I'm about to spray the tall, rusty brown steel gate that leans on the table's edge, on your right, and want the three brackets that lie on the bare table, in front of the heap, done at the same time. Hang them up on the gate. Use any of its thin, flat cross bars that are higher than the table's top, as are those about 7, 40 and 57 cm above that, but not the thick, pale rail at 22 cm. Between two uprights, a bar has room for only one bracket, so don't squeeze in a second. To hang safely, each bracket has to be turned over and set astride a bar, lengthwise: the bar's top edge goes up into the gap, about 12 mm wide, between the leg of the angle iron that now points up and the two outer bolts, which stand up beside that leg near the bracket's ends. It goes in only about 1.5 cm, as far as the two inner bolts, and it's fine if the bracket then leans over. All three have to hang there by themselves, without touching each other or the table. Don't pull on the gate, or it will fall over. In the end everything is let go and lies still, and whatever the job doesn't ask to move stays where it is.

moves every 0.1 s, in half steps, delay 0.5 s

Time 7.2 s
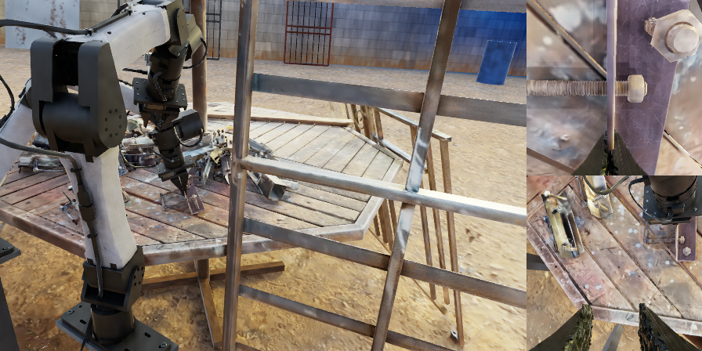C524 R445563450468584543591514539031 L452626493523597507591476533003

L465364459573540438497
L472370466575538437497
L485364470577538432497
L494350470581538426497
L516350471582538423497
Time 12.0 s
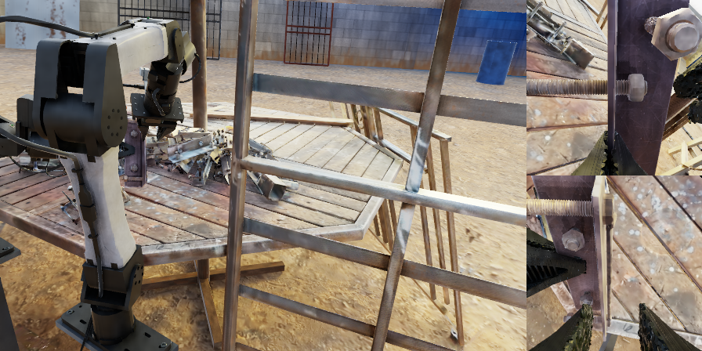C524 R443572455469585543590512541031 L432581458591517539541440431003

R496526506
R495526504
R496526506
R495528504
R497522503
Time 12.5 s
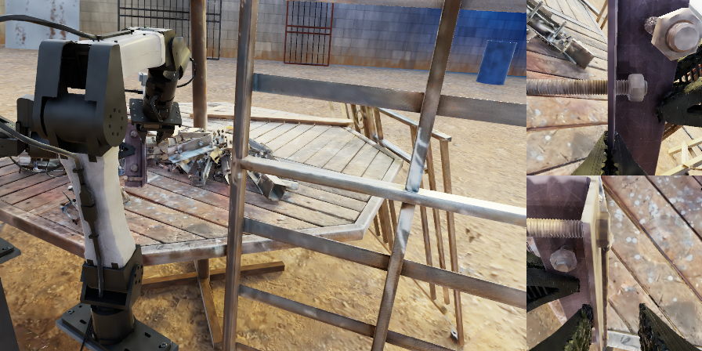C524 R441575458470584544591511541031 L432581458591517539541440431003

R498520501
R499518498
R500518496
R500520496
R500518496
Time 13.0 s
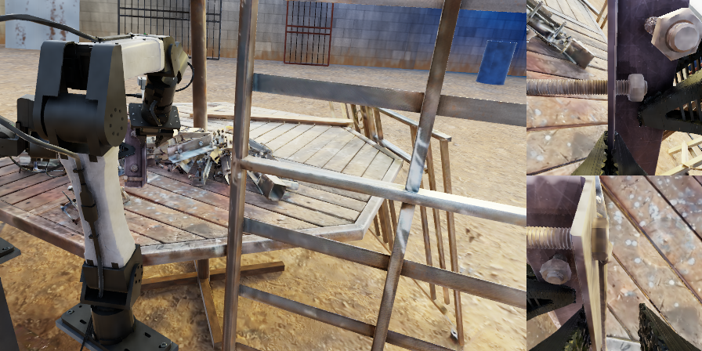C524 R440577459470584545591510541031 L432581458591517539541440431003

R500516496
R499508498
R499504498
hold
hold
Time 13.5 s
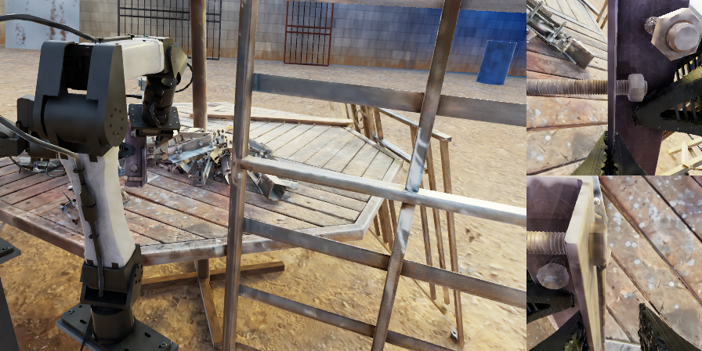C524 R440579459470584545591511540031 L432581458591517539541440431003

hold
R497500497
R494500496
R494498496502498499469
R497496497502500499469
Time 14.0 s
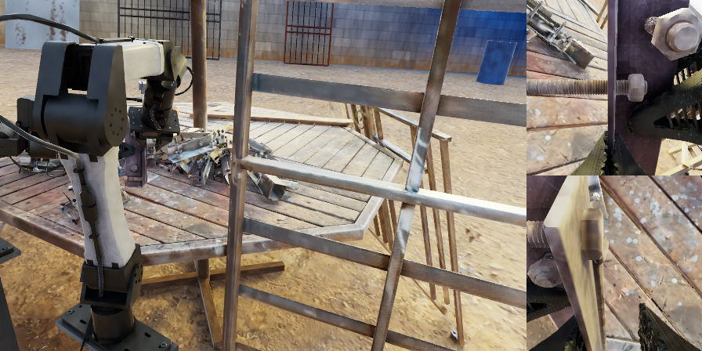C524 R440580459471585544591511539031 L432581458591517539541440431003

R504494500504502498488
R512494502505502496493
R512494502505500496493
R512494502504502494493
R510494502505500496493 L499500498500502500523
R507494501 L499500498500502500523
R505490502 L497504499498500501517
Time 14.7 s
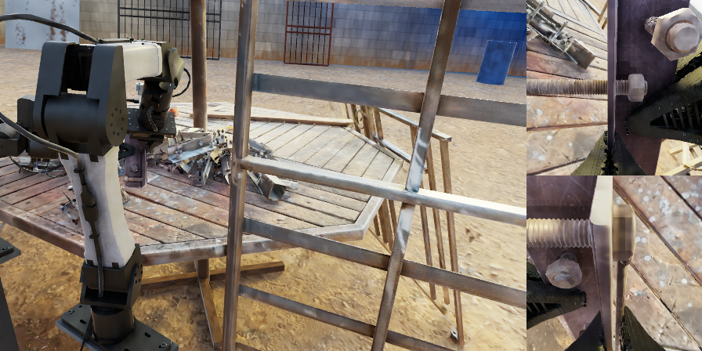C524 R438580458468585542591514540008 L432581458590517540541440432003

R494478507508498503493 L497522499498502510500
R492474508509498505493 L497526499498502510500
R492476508509498505493 L497526499498502510500
R492476508509498505493 L472522486498502510500
R492476508509498505493 L445516474498502510500
R510460489511498495493 L411526475482490514500
R533450470514500481493 L393548479466478521500
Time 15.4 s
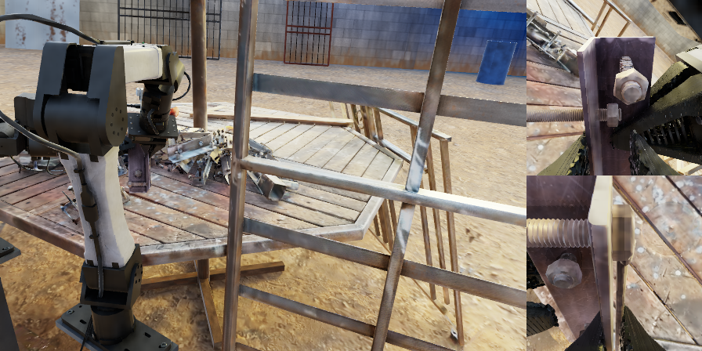C524 R440583457472587541591511539008 L432577458591512540538438431025

R564432437515502463493 L400584502449464533500
R589420407515504450493 L413610527438452544500
R602416388513506440493 L422614540436446547500
R609420383509506435493 L420604541436444543500
R609428383506504432493 L416598538434444539500
R610432387504504433493 L416594536433444537500
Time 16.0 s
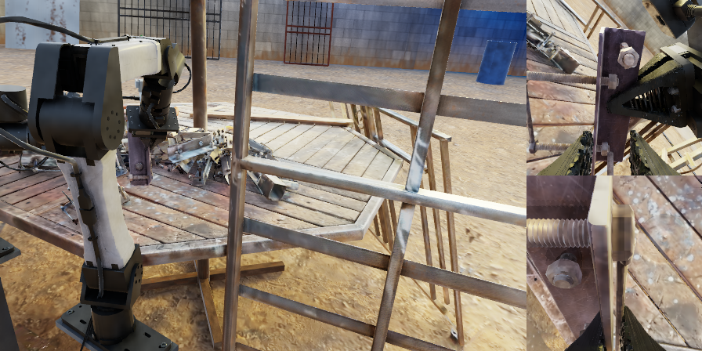C524 R444572453478583551592500540008 L416574452590515541538429442026

R612432391503504431493 L411590536433442537500
R609428394503502431493 L413588525433446536500
R608422403506498432493 L415586515432450534500
R605418415506492434493 L415584510431452532500
R603414436506484434493 L419578504433458531500
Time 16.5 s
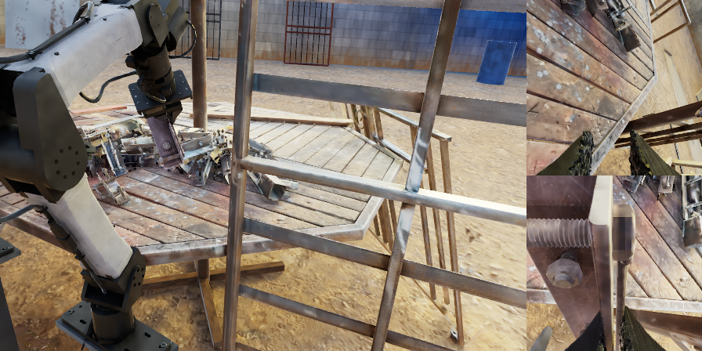C524 R464552432512576564586460531008 L405586458571549551562423486026

R600410455508476433493 L427570497436462528500
R606408478512470432493 L439560489445470524500
R622406491515470433493 L448550485450476521500
R639398505517472429493 L458540483462482518500
R650386509519478424493 L462532484470486515500
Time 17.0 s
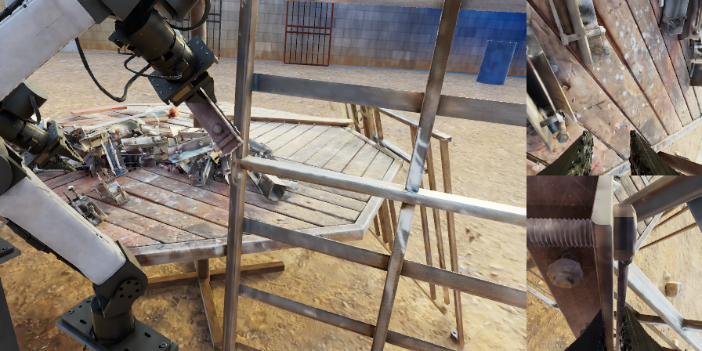C524 R488533407552557563564425515008 L392597464546576546568436536026

R661386520520484426493 L471524482478492514500
R663392525522490430493 L474518485483494512500
R656420553520494446493 L478516485488496512500
R641446579516498461493 L479516487488496512500
R611468585511502476493 L477516488490496513500
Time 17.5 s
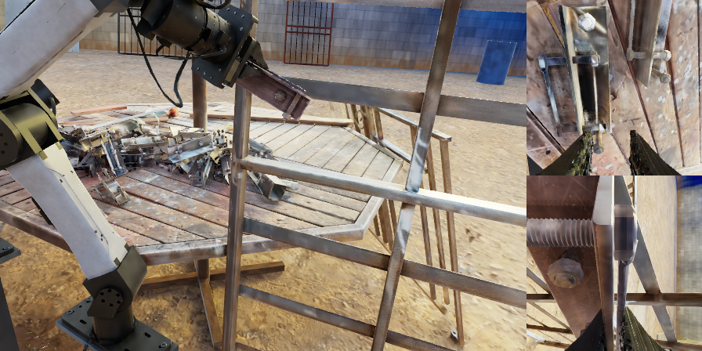C524 R508518403563532571535407512008 L386603465536587534566450557026

R594480572510510483493 L477516488490496513500
R576480545507516486493 L480514489491496510500
R563474530507518486493 L484508494494496507500
R547468512507516486493 L490504498496498506500
R537466504507514486493 L495502498
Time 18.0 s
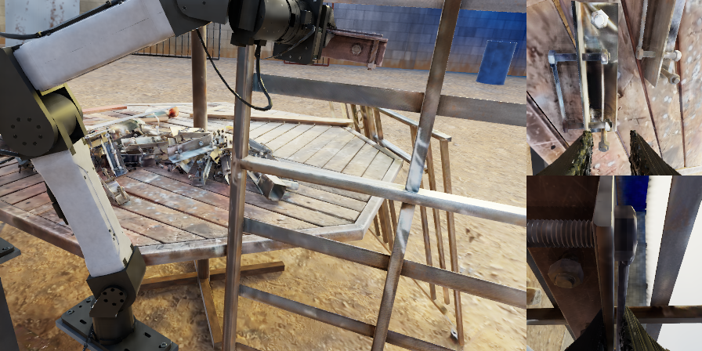C524 R532508416560508579506400506008 L385604464535588531566453559026

R532468499508512488493
R530472500508512488493
R530476500506510489493
R530478500507510491493
R527480502505510491493
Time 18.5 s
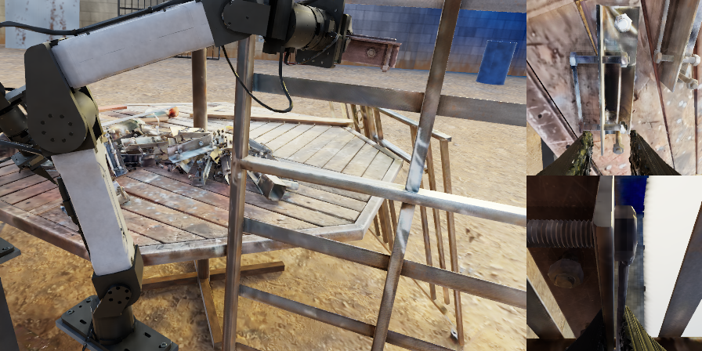C524 R538508422562508578505400506008 L383605463531591528567459562026

R518480501505508491493
R506480499503504492493
R499480498503502492493
R497486499501500493493
R497494499
